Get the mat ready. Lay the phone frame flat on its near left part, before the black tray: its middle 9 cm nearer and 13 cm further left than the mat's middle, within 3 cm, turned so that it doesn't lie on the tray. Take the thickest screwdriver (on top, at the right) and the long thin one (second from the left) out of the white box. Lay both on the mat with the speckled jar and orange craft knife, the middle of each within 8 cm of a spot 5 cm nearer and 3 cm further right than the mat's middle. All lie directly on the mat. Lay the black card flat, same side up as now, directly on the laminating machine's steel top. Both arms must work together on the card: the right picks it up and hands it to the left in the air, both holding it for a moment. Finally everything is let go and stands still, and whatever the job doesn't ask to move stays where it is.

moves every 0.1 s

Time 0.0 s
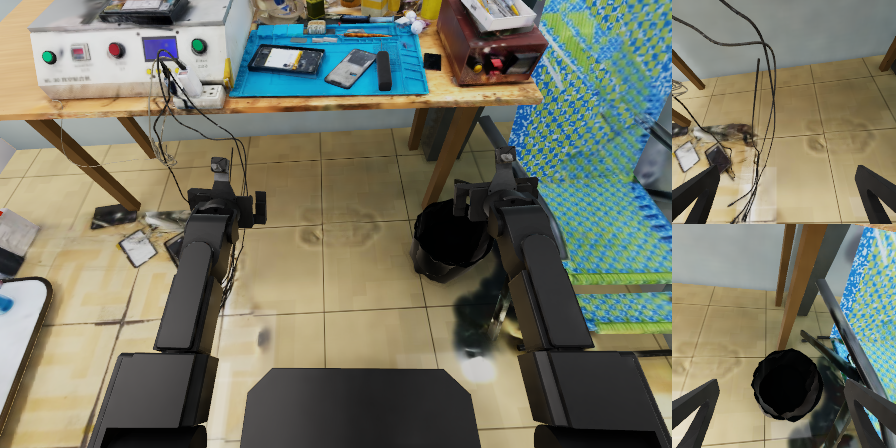C559 R574628347509552585599485498099e579607229 L441631347492554584599513501099e434607230

R500493500e500493500 L500493500e500493500
R498487498e499486498 L500486500e500486500
R498481498e499479498 L500479500e500479500
R498475499e499474499 L500474500e500474500
R498470499e500470499 L500469500e500469500
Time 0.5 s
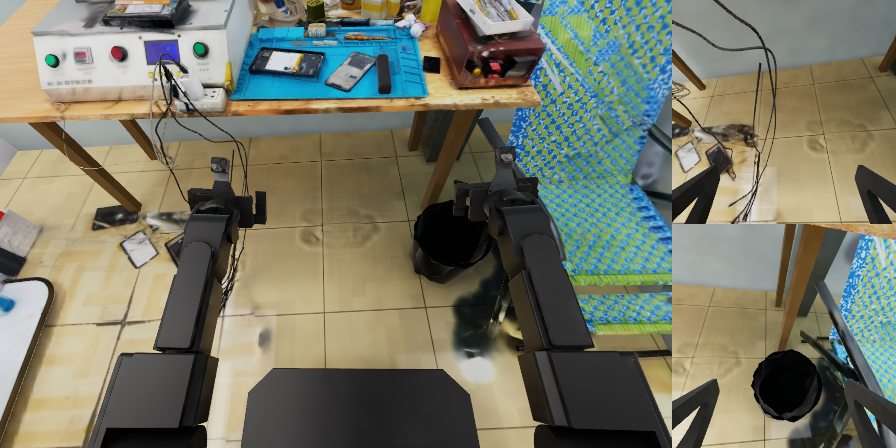C560 R571627347510552585599485498099e576605229 L439629346492554584599513501099e431605229

R498467499e500466499 L500465500e500466500
R498464499e499462498 L500461500e500462500
R498460499e499458498 L500458501e500458500
R499459500e499454498 L498458501e500454499
R499459500e499450498 L498459501e501450499
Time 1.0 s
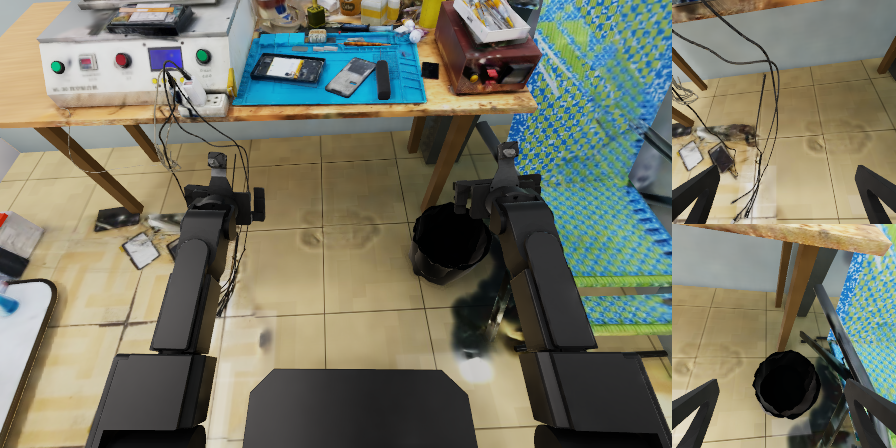C560 R567629349510553584599486497099e572610231 L435630349492555583599513501099e427610232

R500459500e499446498 L499458502e502446499
R499458501e498442498 L499458502e503442499
R499458501e496439498 L499457502e503439499
R499457502e495435498 L498456503e504435499
R499463502e494438498 L499463503e506438499
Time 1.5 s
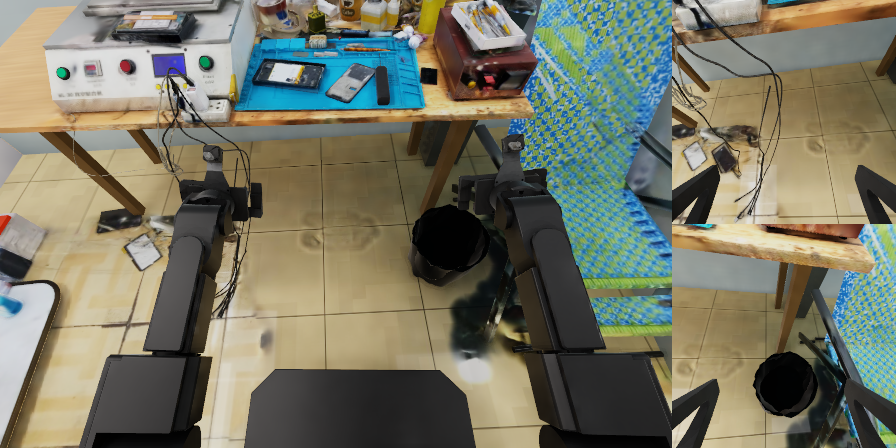C559 R571625346509553584599486498099e578611229 L439627345492555583599513502099e430611229

R500469503e493442498 L499469504e507442499
R499469501e493438497 L499469502e508438498
R500472501e493441497 L499471502e508441498
R499468501e493437497 L499467502e508437498
R500471501e493440497 L499471502e508440498
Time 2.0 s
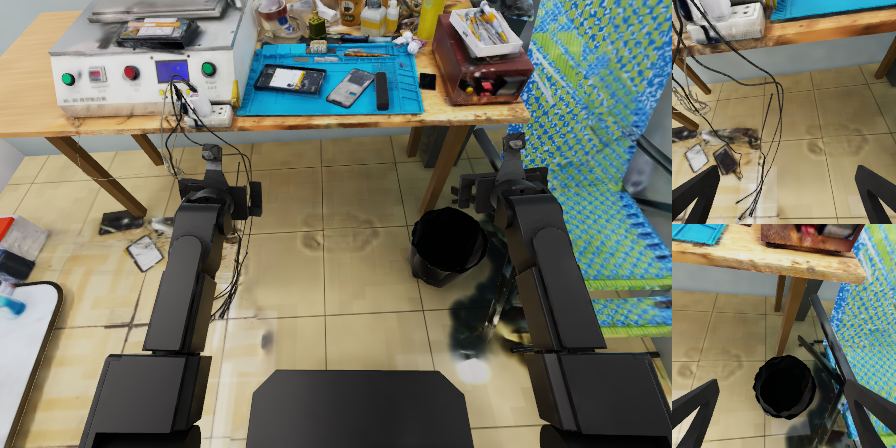C559 R573619344510553584599486498099e580605227 L441621344492555583599513501099e431605228

R499467501e493436497 L499466502e507436498
R500470501e493439497 L499470502e507439498
R500473502e493442497 L499472503e508442498
R500471501e492439497 L499470502e508439498
R500474500e493442497 L499473502e508442498
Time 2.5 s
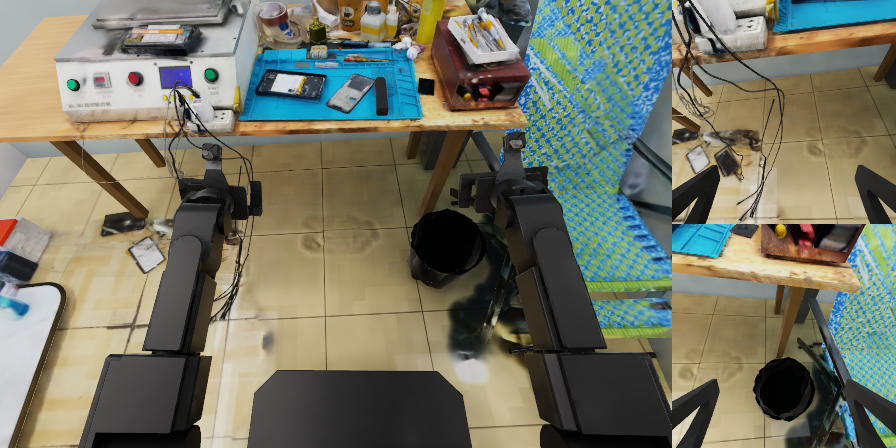C559 R568623351509552585599486498099e576609234 L436625350491554584599513502099e427609233

R500476501e492445497 L499475502e508445498
R500480501e492448497 L499479501e508448498
R500483500e492451497 L499482501e507451498
R499483499e493454497 L500483500e507454498
R500483499e493457497 L500483500e507457498
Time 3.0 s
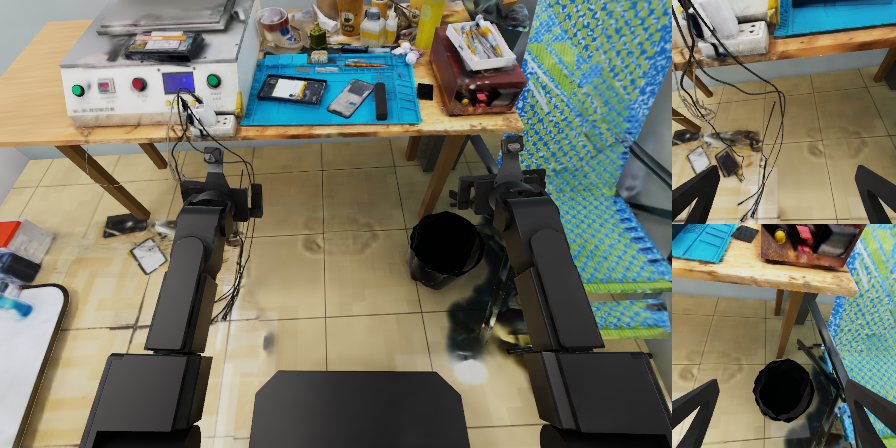C559 R571622350508552585599486499099e579606233 L438624349491554584599513502099e431606232

R500484499e494460497 L500482500e506460499
R500485499e494463497 L501484500e506463499
R498484499e494466498 L502484500e506466499
R497483499e494469498 L502484499e506469499
R497484500e494471499 L501484500e505471499
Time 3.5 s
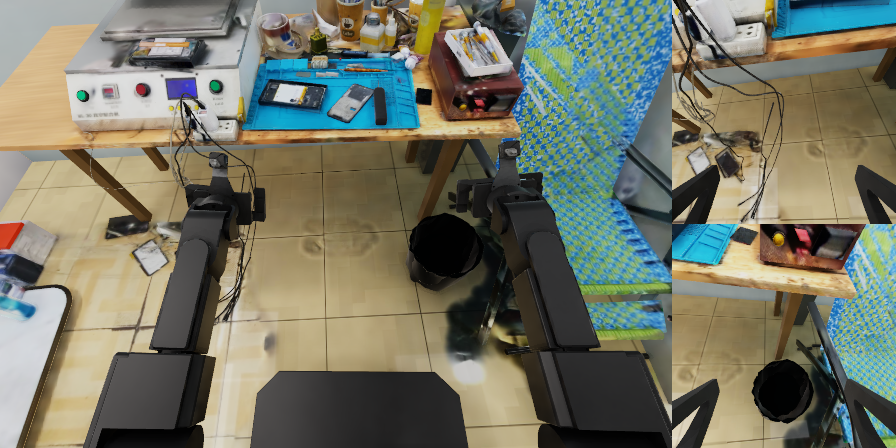C560 R571626348509552585599485499099e578607230 L439628347492554584599513501099e431607230

R499484500e496474499 L499484500e503474499
R500484499e498476499 L499484499e502476499
R500483500e499479499 L500483499e501479499
R499484500e499482499 L500483500e501482499
R499487500e499485499 L500487500e501485499
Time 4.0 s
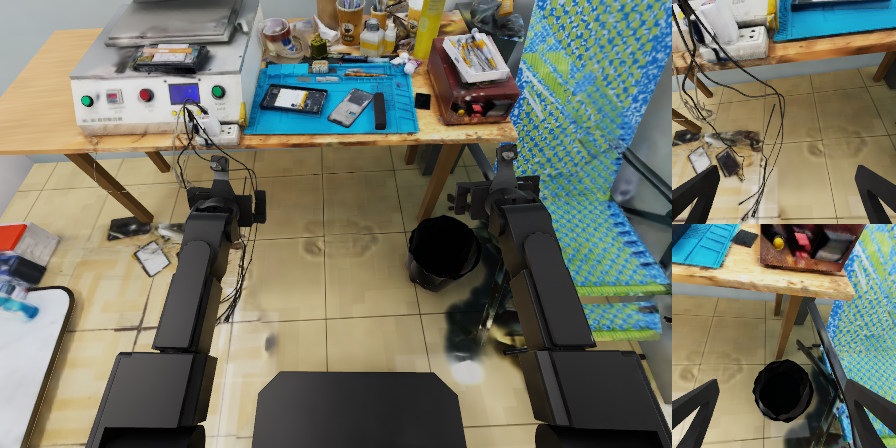C559 R573629351509552585599486498099e579608233 L441631350492554583599513501099e433608233

R499490500e499488499 L500490500e501488499
R499493500 L500493500
R499496500 L500496500
L500498500
hold
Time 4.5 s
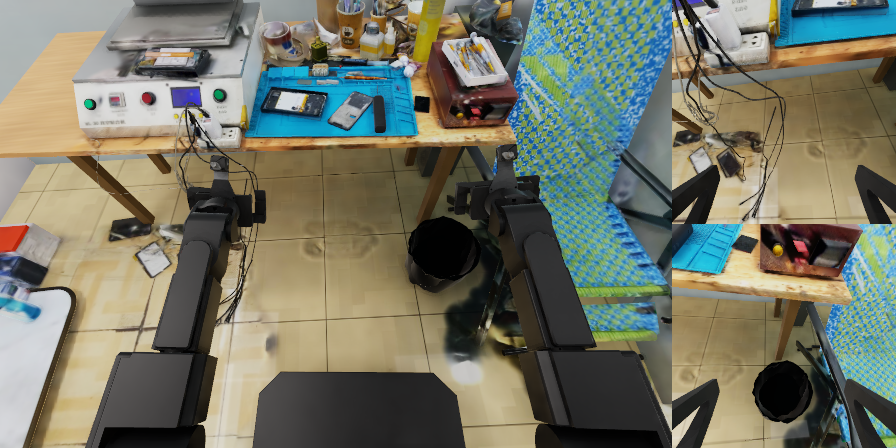C559 R579628344510552585599486498099e584607226 L446630344492554584599513501099e438607227

hold
R500486487494499502500 L512488487495504497500
R501472475488498505500 L523477474489507494500
R503452473492498506500 L528462470490509493500
R508447474492499504500 L527459471490509493500
R511449473490498503500 L526459472491509494500
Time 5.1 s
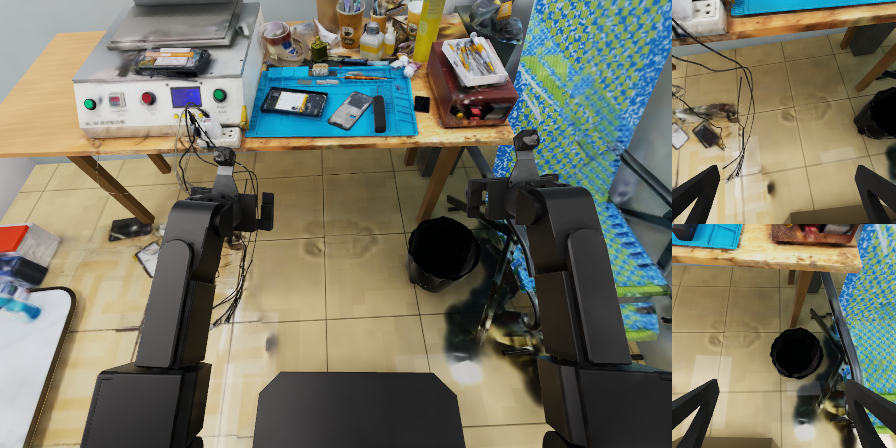C559 R576617331501573568600497502099e586606224 L458621330509574567599500486099e437607225

R510450474491498503500 L527461471490509494500
R510449476492498503500 L527462470489509494500
R508448478492498504500 L528460473490509493500
R508451484494499502500 L527461479493508493500
R508458486496497499500e622422528 L525464485495507494500e419462541
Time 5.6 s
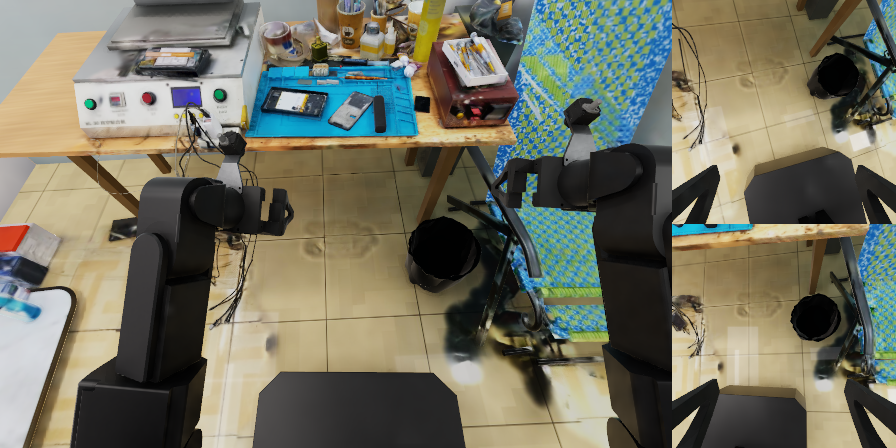C559 R578599317489585551599513501099e604598228 L473606314530585544595478477099e434606229

R510471484495493493500e594427524 L509476486496509502500e414455541
R504476488497495496500 L501482491499508505500
R493488494498497501500 L510489494499504499500
R497494498e511486506 L505495497e490491508
R503495500e510488503 L497497501
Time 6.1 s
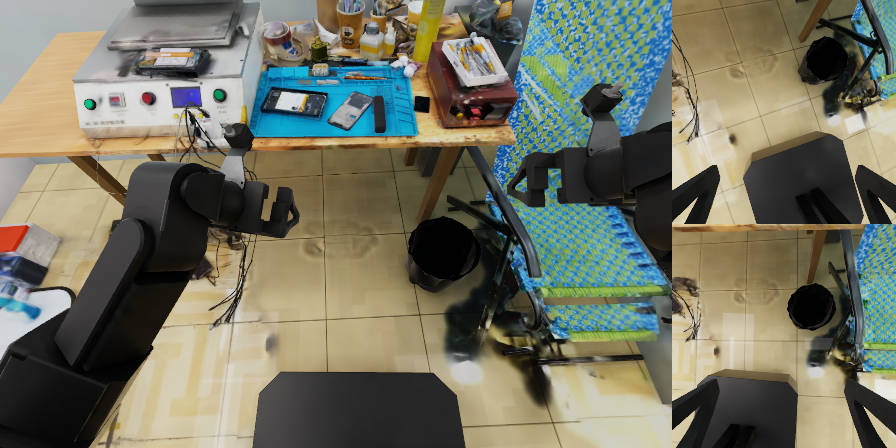C559 R579593313490588546599509505099e626580234 L475601310532587537593479471099e413594240

R503494501 L497497502
R502495500 L499497502
R502495500 L499497502
R502497500 L498498501
R501498501 L499498501
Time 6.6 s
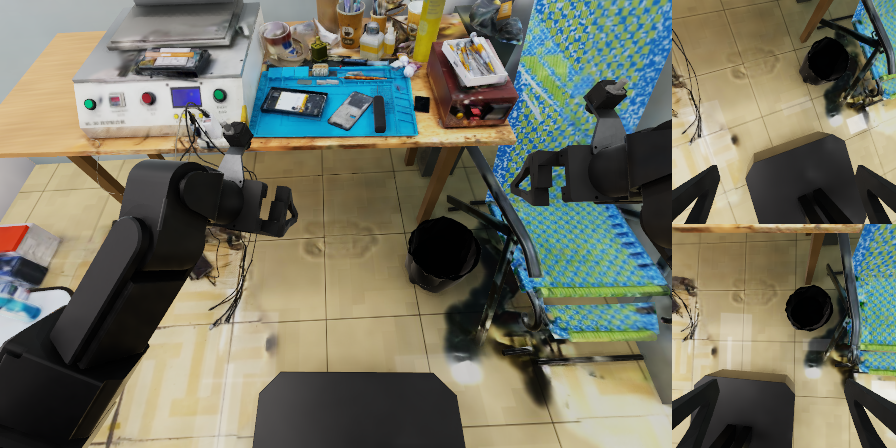C559 R579592313490588547600508505099e628579235 L474601310531587538593479471099e412593241

hold
hold
B505500500
B510500500
B515500500
B518500500
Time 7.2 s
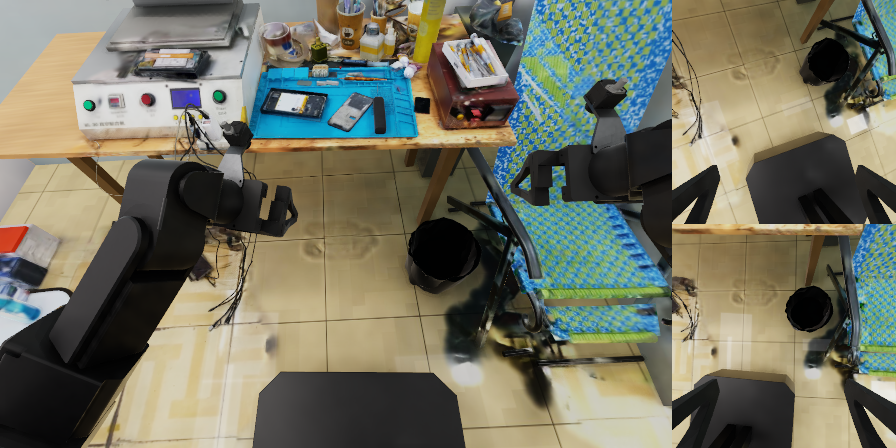C559 R572596318489588546599508508099e623583241 L468605312530587539594480473099e407598241

B520500500
B520500500
B520500500
B520500500
B520500500
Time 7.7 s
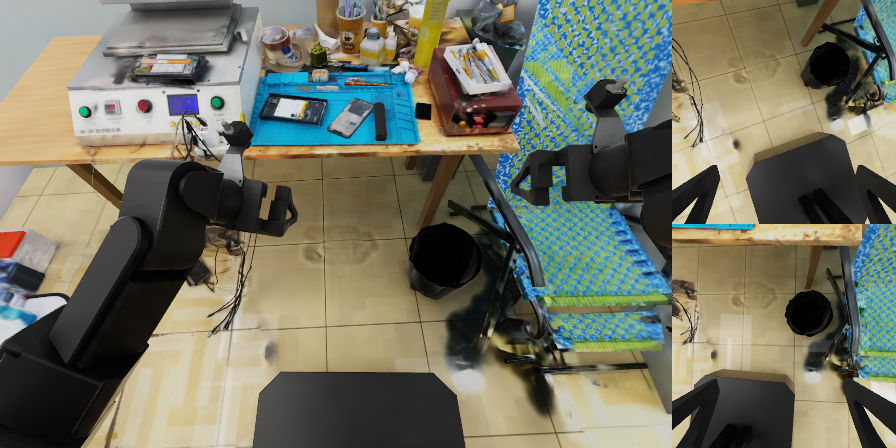C559 R575592318490588547599508506099e624579239 L471601314531587538593480471099e408594244

B520501500
B520501500
B520501500
B520501500
B520500500
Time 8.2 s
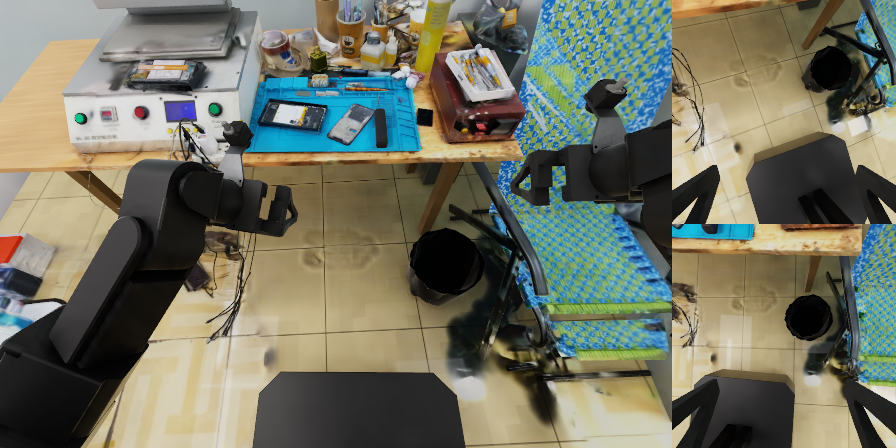C559 R572589320490588547599508506099e621576241 L467598316531587538594480471099e406591246

B520500500
B520500500
B521500500
B521500500
B521500500
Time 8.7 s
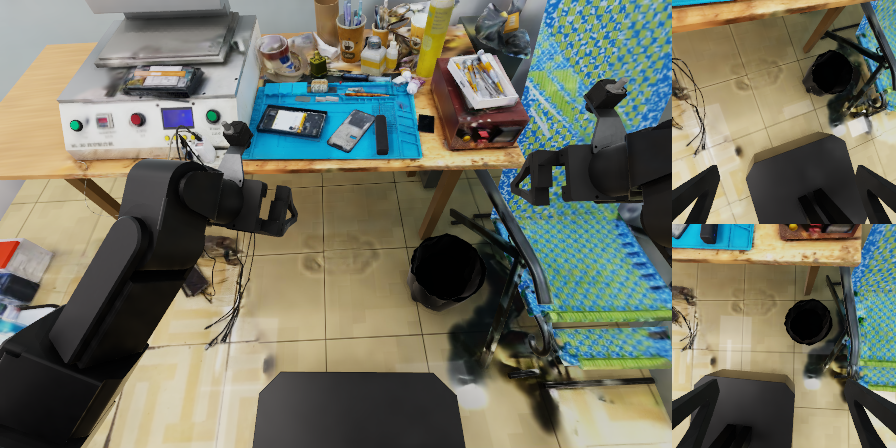C559 R572591320490588547599508506099e621577242 L467599316531587538594480471099e406592246

B520500500
B520500500
B520501500
B520501500
B520501500
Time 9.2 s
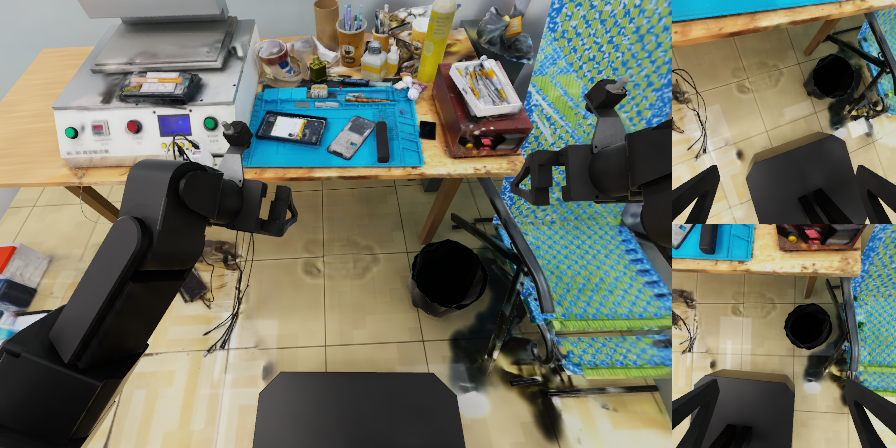C559 R575592320490588547599508507099e624578241 L470600316531587538594480471099e408593246

B520501500
B520500500
B520500500
B520500500
B520500500
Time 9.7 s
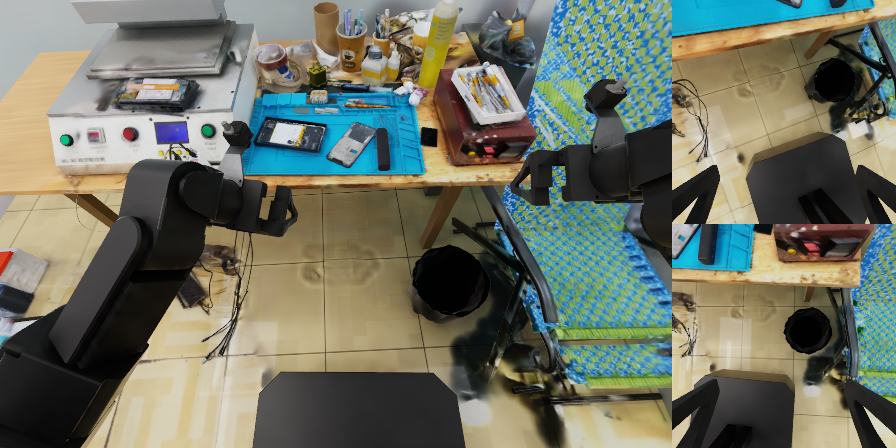C559 R575592320490588547599508506099e623579241 L470601316531587538593480471099e408593247

B520500500
B520500500
B520500500
B520500500
B520501500
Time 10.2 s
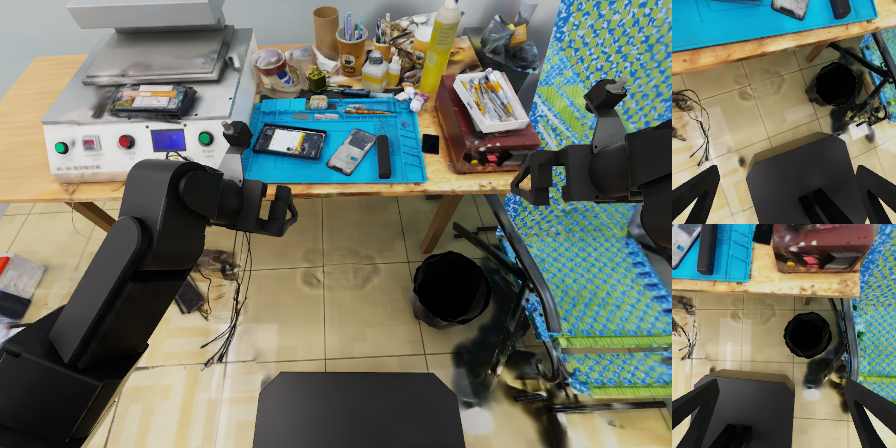C560 R573590318490588547599508506099e622576239 L468598314531587538594480471099e406591244

B520501500
B520501500
B520501500
B520500500
B520500500
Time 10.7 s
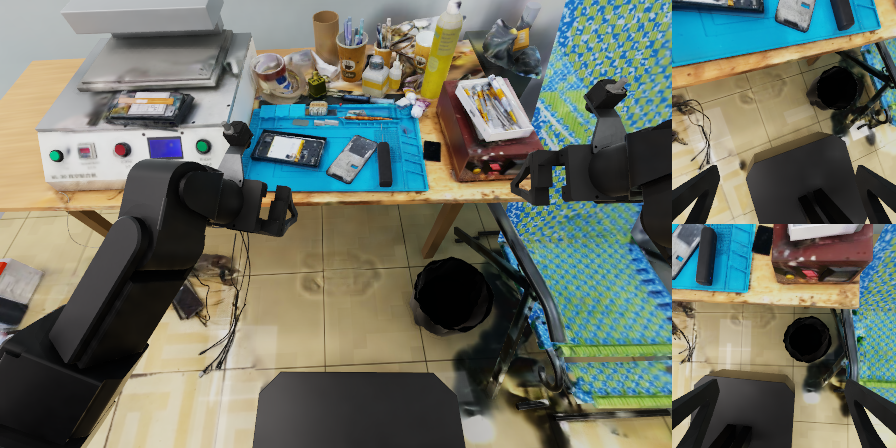C560 R576593318490588547599508506099e625579239 L471601314531587538594480471099e409594244

B520500500
B520500500
B521500500
B521500500
B521500500
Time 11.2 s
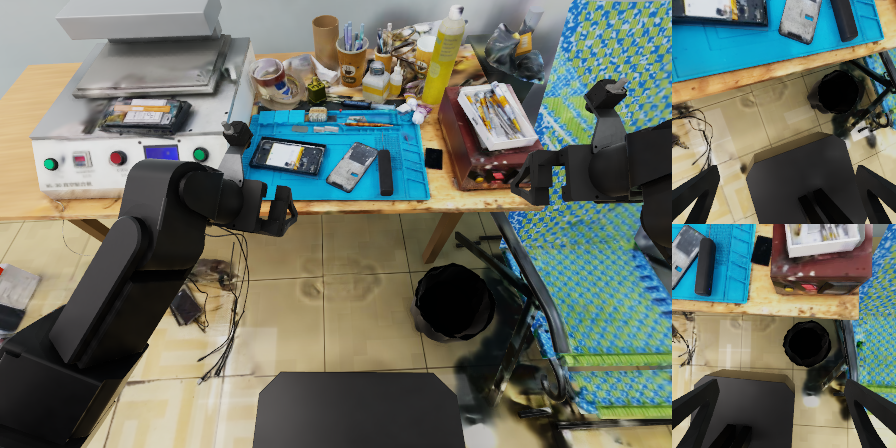C559 R577591320490588547599508506099e626578241 L472600316531587538593480471099e410593246

B520501500
B520501500
B520501500
B520500500
B520500500
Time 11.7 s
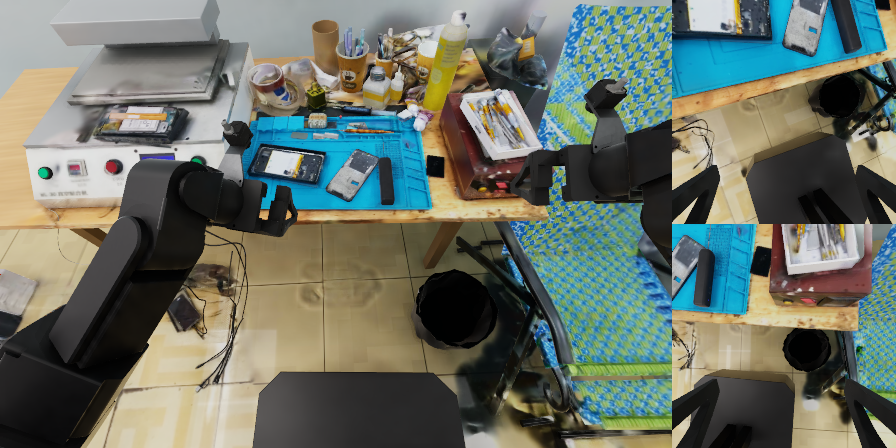C559 R574589318490588547600508506099e622576239 L469598315531587538593480471099e406591246

B520500500
B520500500
B520500500
B520500500
B520500500
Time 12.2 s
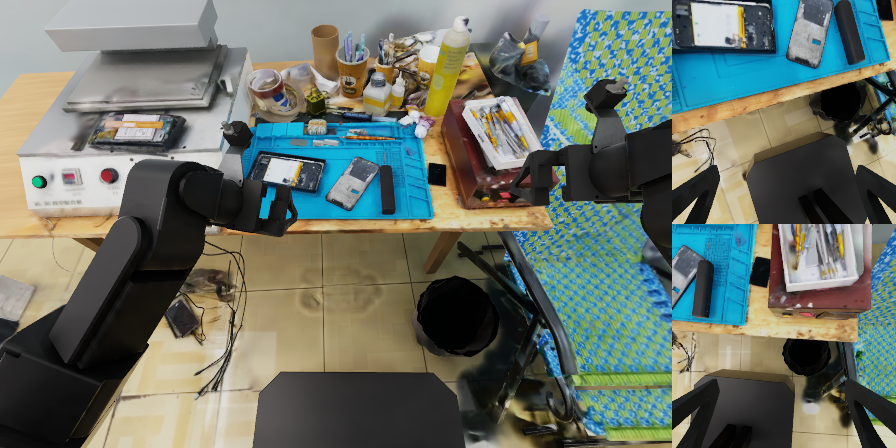C559 R576591319490588547599508506099e624577240 L471600315531587538593480471099e408592246

B520501500
B520501500
B520501500
B520501500
B520500500
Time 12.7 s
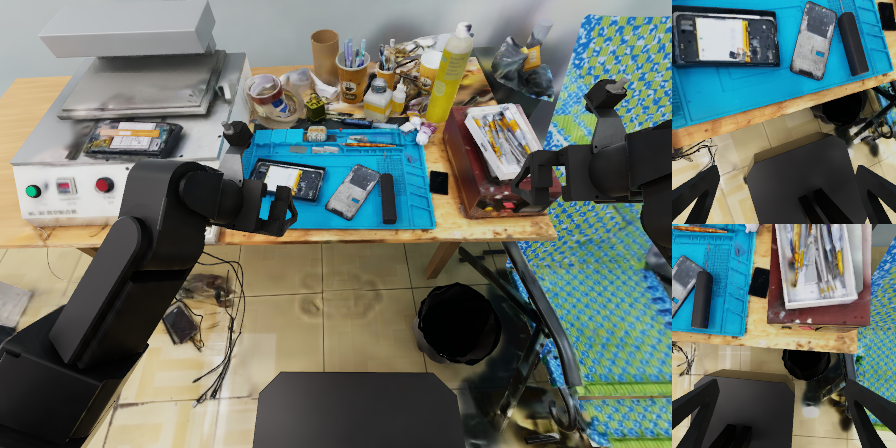C559 R572591321490588547599508507099e622577242 L467600317531587538594480471099e406592246

B520500500
B520500500
B520500500
B520500500
B520500500
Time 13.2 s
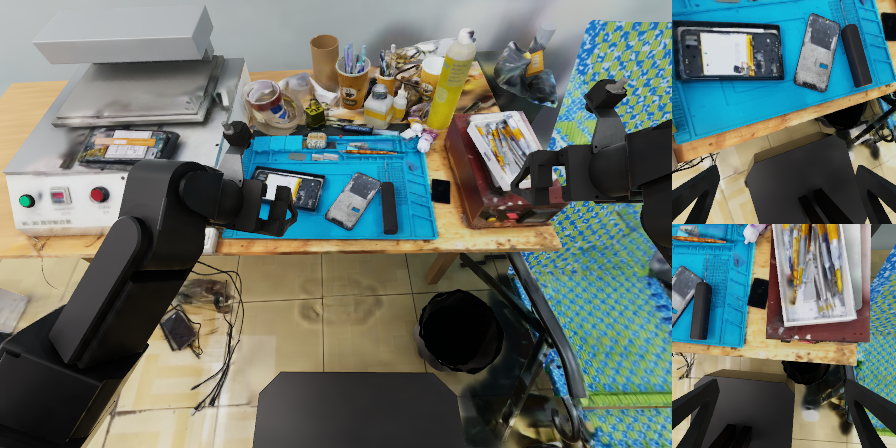C559 R575590320490588547599508507099e624577242 L470599316531587538594480471099e408592246

B520500500
B520501500
B520501500
B520501500
B521501500
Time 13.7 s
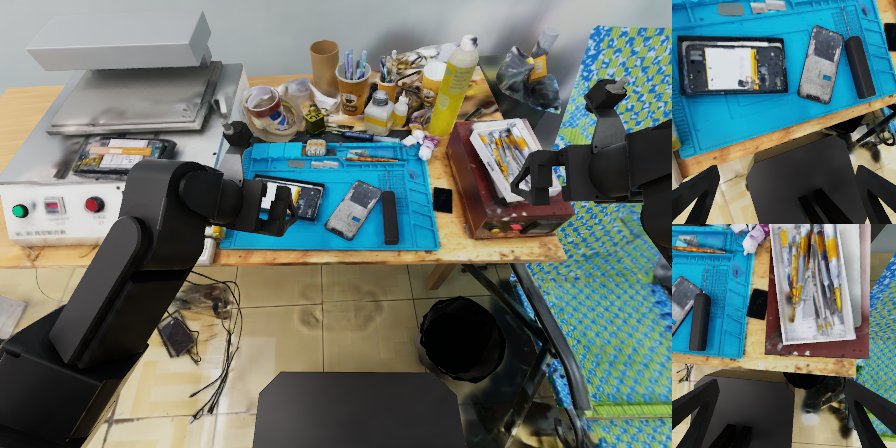C559 R572592319490588547599508506099e621578240 L468601315531587538593480471099e405593246

B521500500
B521500500
B520500500
B520500500
B520500500
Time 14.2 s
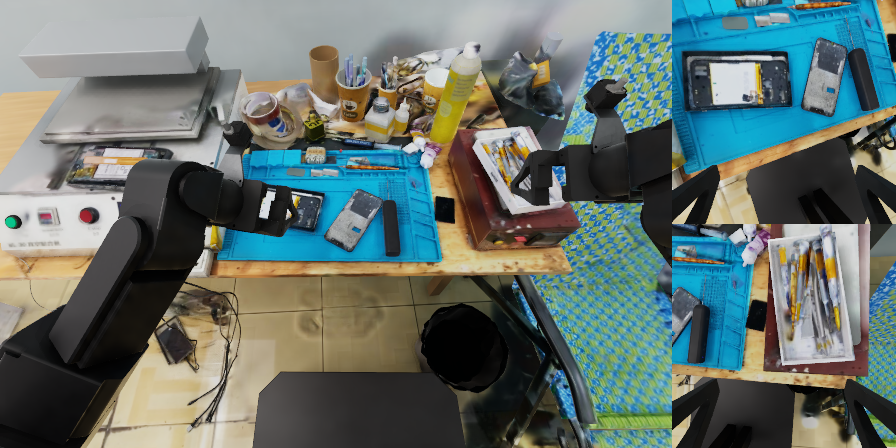C559 R572592317490588547599508507099e621579238 L467601313531587538594480471099e405594243

B520500500
B520500500
B520500500
B520501500
B520501500
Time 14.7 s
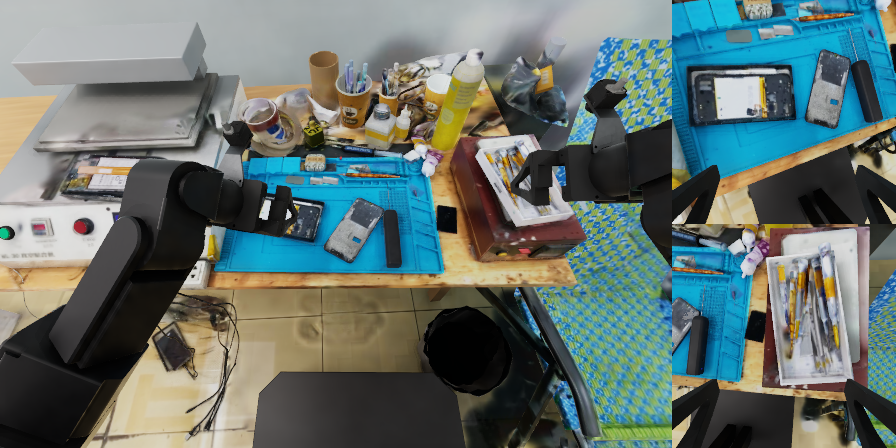C559 R575592318490588547599508506099e624578240 L470600314531587538594480471099e408593244

B520501500
B520501500
B520500500
B520500500
B520500500
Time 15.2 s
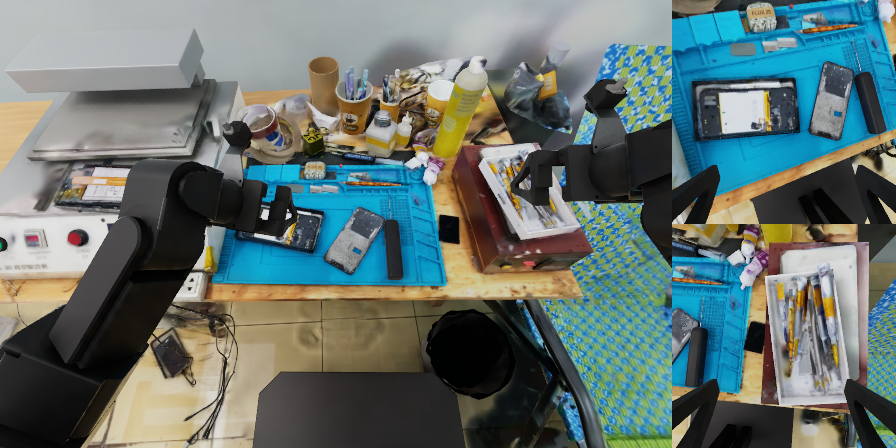C559 R572589320490588547599508506099e621575241 L468597316531587538593480471099e405590246

B521500500
B521500500
B521500500
B520500500
B520500500
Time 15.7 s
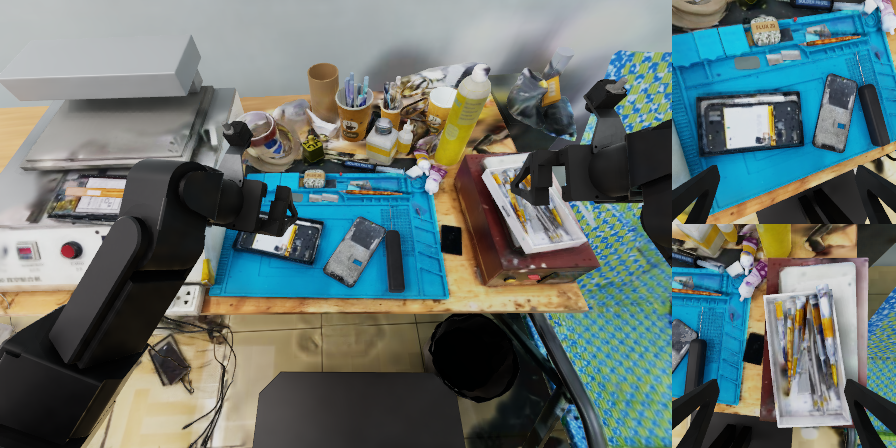C560 R574591319490588547600508506099e623577240 L469599316531587538593480470099e407592246

B520500500
B515500500
B510500500
B506500500
hold
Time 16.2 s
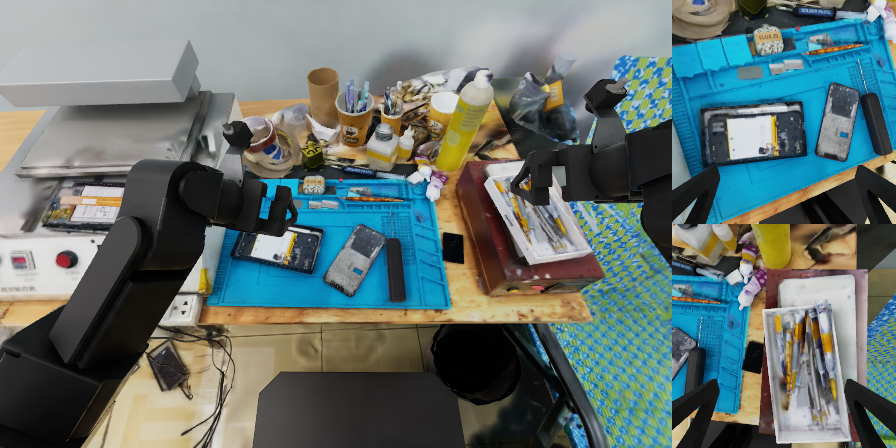C559 R577590318491588547600508505099e625576239 L472599316531587538593480470099e408591248

hold
hold
hold
R506502510496497495460 L520510497492506506494
R511506521491495490460 L541520493483512512494
R519507530490496488460e519454541 L544524498490515516500e505454586
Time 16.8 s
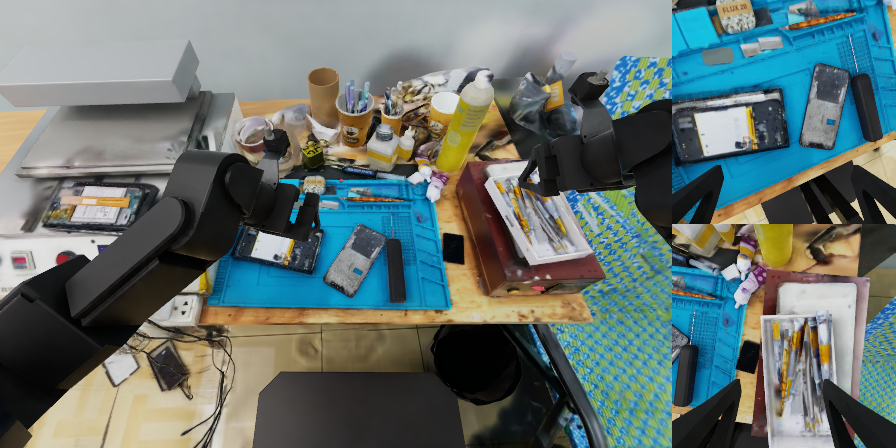C559 R578591323494591540599502511056e628570246 L482603314527593524591483463093e407582265

R521509528490496487460 L542531498497512514500e530484553
R519513525490496487473 L547543487497509509500
R514515524490496490490 L552540488500509506500
R513515517492498491500 L541533492501506505500
R512515511494500493500e500480518 L531531493500505505500e529501517
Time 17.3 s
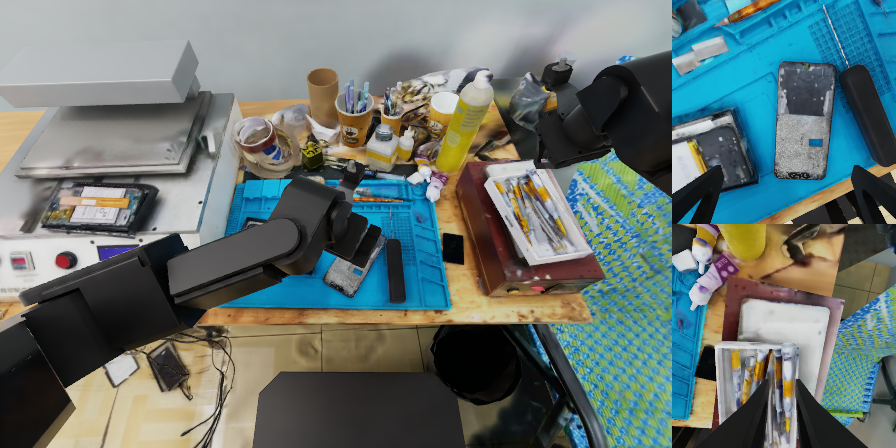C559 R584596334508596527597487519021e630556261 L502619311516596522587497451093e422581279

R506515503496499496500e501484511 L521526494500504503500e519495516
R505511501498500497500 L513518499502504504500
R503507499 L508512501
R501504500 L507511499
R500503500e502488505 L505507498e504497505
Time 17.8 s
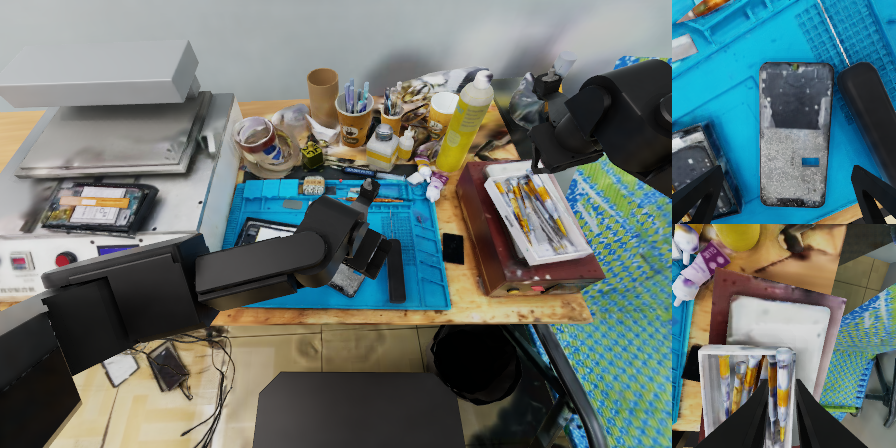C559 R585600334510597524597485520021e631552263 L505627311513596523586501449093e426580282

R500502500e502487505 L505505496e504496506
R504499500 L504500499
L503498502
L503499501
L503499501
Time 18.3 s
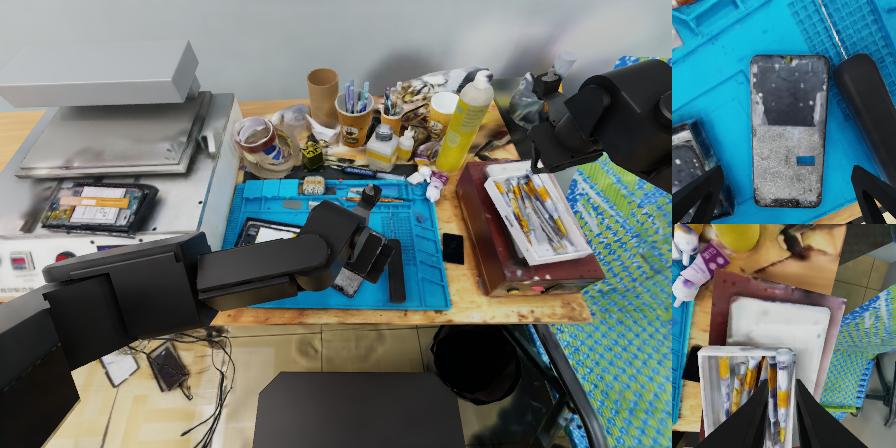C559 R586599334511596524597484520021e631549264 L505628309513597522586500448093e427579284

L503499500
R500501499 L503498500
R500500499 L503498500
L502499500
hold
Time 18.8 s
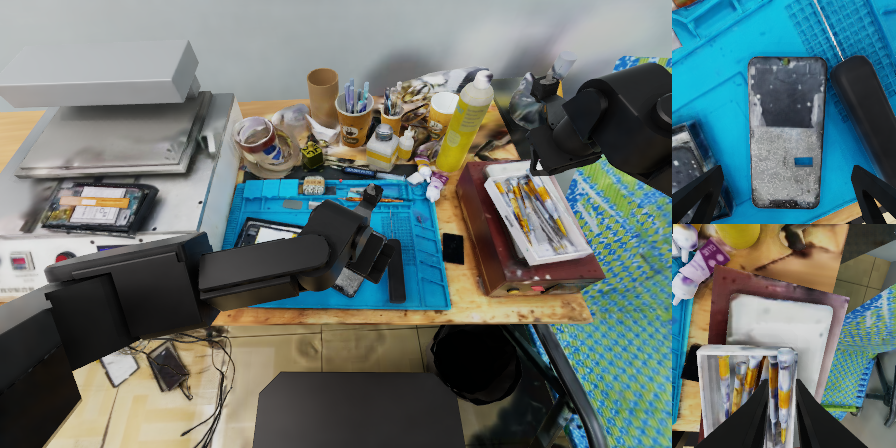C559 R586600334511597524597484520021e631549264 L506628309513597522585500448093e427579284

R500498501
hold
hold
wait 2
R501503499 L501503500
R503506499 L502507499
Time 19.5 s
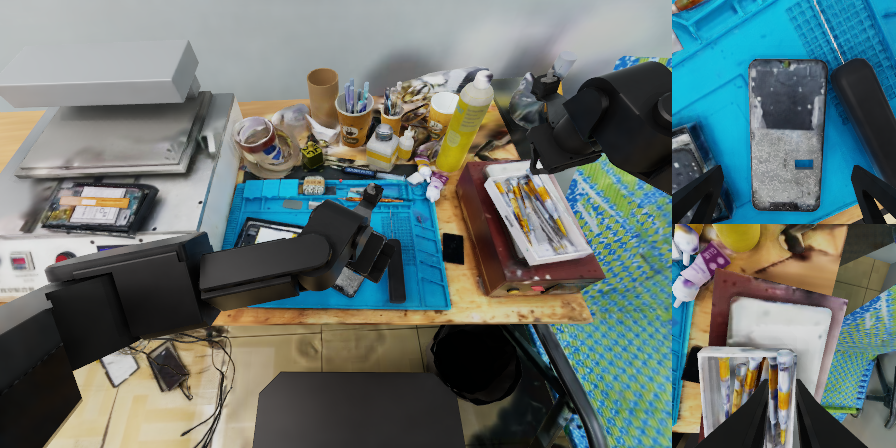C559 R586600335510596525597484520021e631549264 L506628310513596523586500448093e427580284

R504511497 L501512498
R504515496e502491502 L500516496e501500500
R502516495e502489504 L499518493e501500500
R505511497 L498516493
R502504502 L498510498
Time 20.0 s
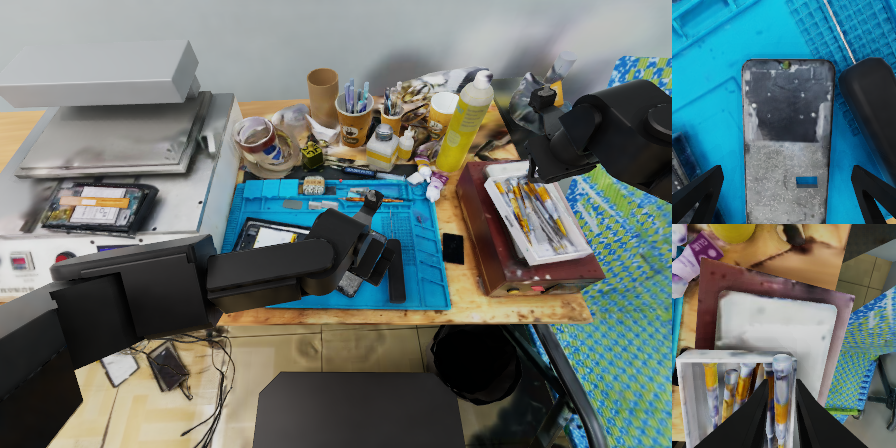C559 R587605334511596524597484520021e632546265 L507633311513596524586501448093e428580284

R501506500 L499510495
R499506499 L500507494
R498505498e500496503 L500506492497500499500
R497504497e500495503 L501505491497500499500
L499505492
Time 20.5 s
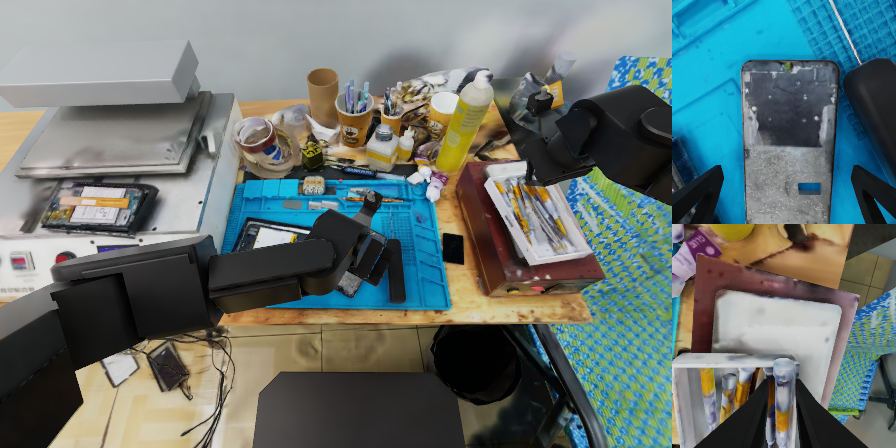C559 R587607334511597524597484520021e632546266 L507635311514596524585501448093e428580284

L499505493
L499504493
L499504494
L499501497
hold
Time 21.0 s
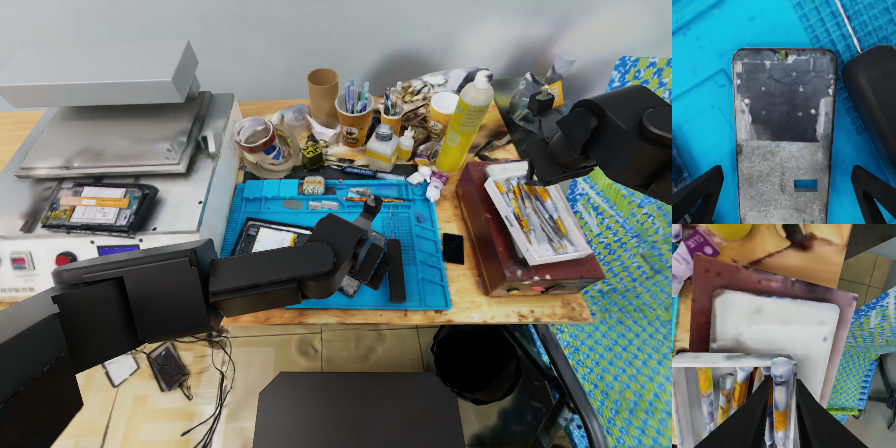C559 R588607334511597524597484520021e632545266 L507636309514596523585500448093e428581283

hold
hold
R500500500500501500479 L499500499500500500460
R500500500500501500479 L500500500500500500460
R499500500500500500489 L500500500500500500460
R499500500500500500489 L500500500500500500460
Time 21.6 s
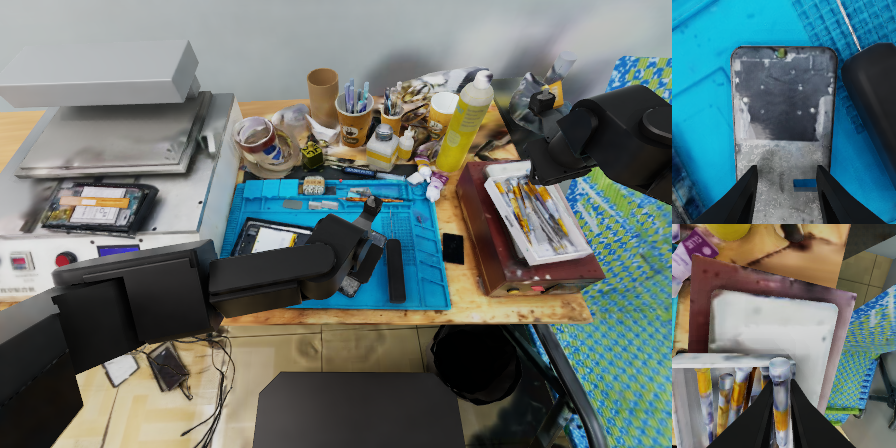C559 R588607334511597524597484519013e632545266 L507636309514596522585500448034e428581283

R499500500500500500489 L500500500500500500460
L500500500500500500475
R499496500 L500496500500500500495
R499492500 L500492500
R499486501e503484504 L501485501
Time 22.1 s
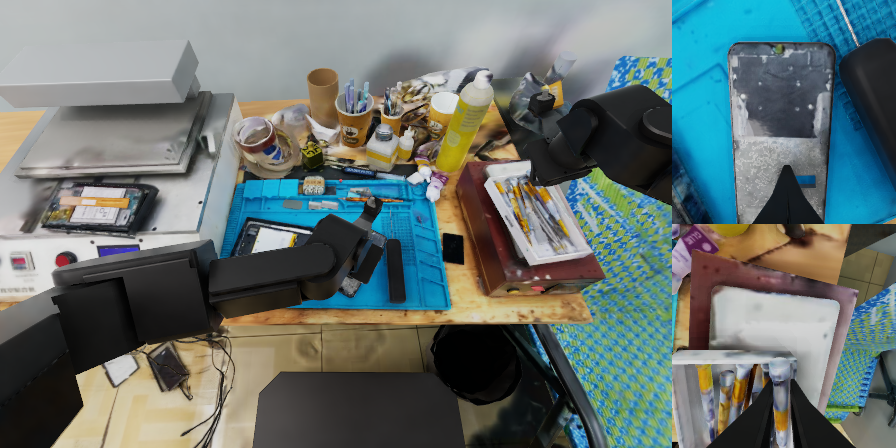C559 R587606333511597522597485519013e632545266 L507636308513597521585499448000e428580283

R499479503e504479505 L501479503e499486514
R503473503 L501473507e499481518
R502473500 L499469510503501501500
R501483500 L498479507
R501490502e502490500 L499490506503501500500
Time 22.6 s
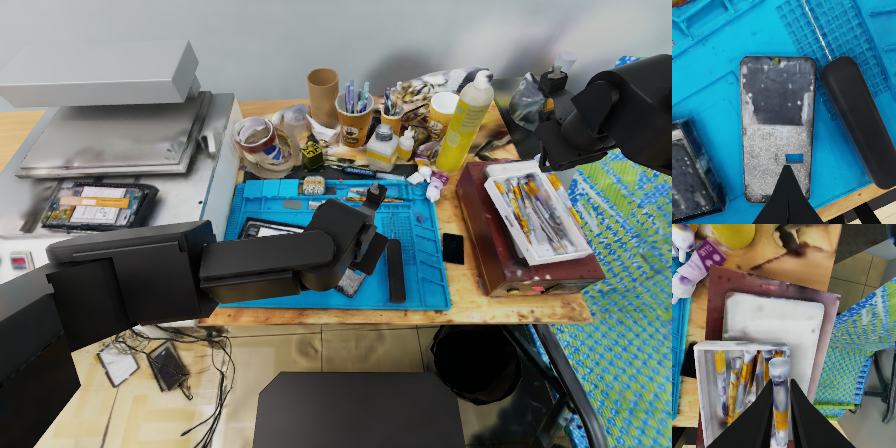C559 R587598334511597523597484519013e633539267 L508627308514597520586499448000e428576288

R502496501e502492500 L498496505
R503495501 L497496505
R502496500 L496496505
R502496500 L497496505
R502496500 L497496505
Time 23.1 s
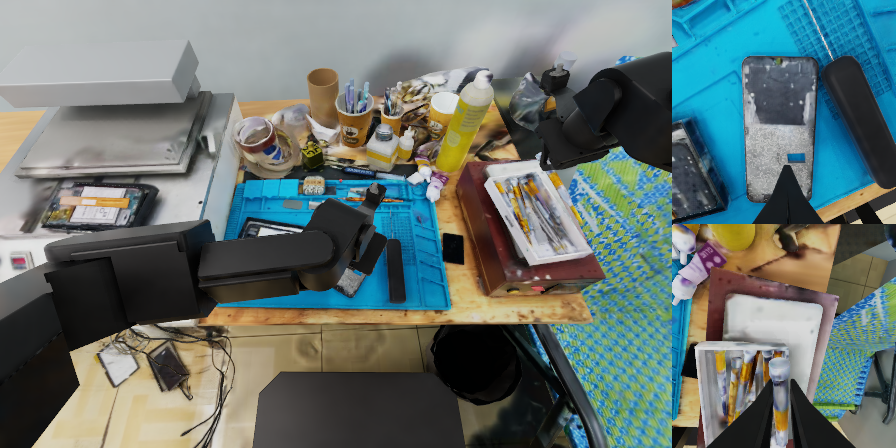C559 R587597334511596524597484519013e634537267 L507626309514597521586499448000e428575288

R501498500 L499497503
L499498501
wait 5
L499502501500500500540
L499505502500500500540
L498507502500500500540
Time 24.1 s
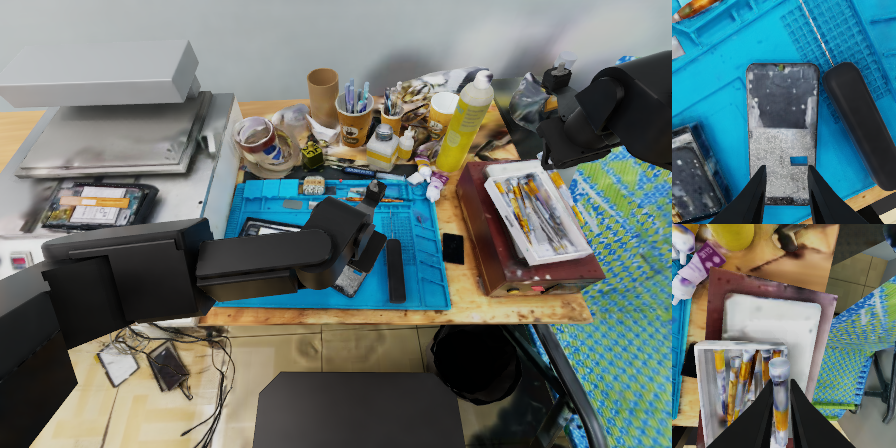C559 R588597334511597524597484519013e634537267 L507626310515596523585500447036e428575288

L497509501499500500540
L496511501498499501540e499496503
L495513500498499501535e500496503
L496511502500500502519
L496511502499499501507
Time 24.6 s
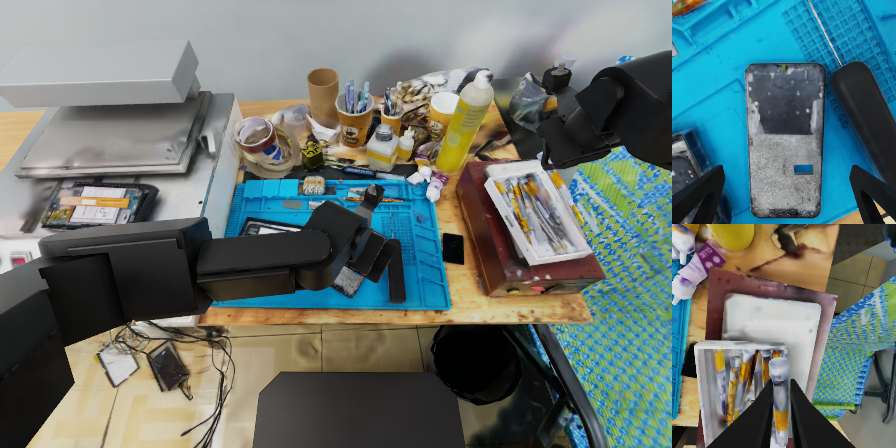C559 R588597334511597524597484519013e634537267 L507629311515596523585500447092e427574289

L498515500
L498518498
L498520495497499501500
L499519493497499501500
L500515495
